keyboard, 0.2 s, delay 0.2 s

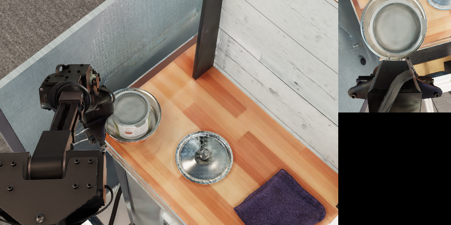R -120 786 374, 1 100 0, 45 0 -89, 20. Camera 852, 0 89 46, 100 0 0

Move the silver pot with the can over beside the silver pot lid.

> d18 r1 s5 q8 x11
